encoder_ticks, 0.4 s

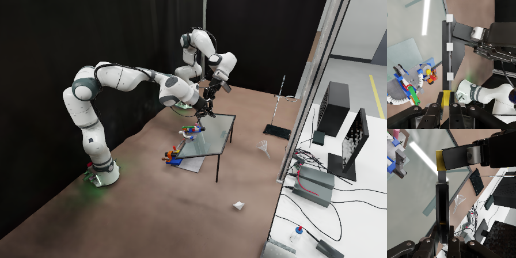R joints 49 -5 -9 -123 26 159 -128, 510 -86 417, 40 56 -73, 42 60 69, 16. L joints -36 9 -5 -99 -49 119 -7, 429 -20 431, -22 -70 -68, -13 -67 73, 11. Camera 954 -1103 1122, -39 70 -60, 88 48 0
2610,1991,1947,644,2344,3852,595,16,1637,2149,1994,918,1489,3401,1972,11

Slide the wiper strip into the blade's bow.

2612,1994,1949,649,2344,3851,591,0,1630,2177,1997,962,1519,3400,1938,0
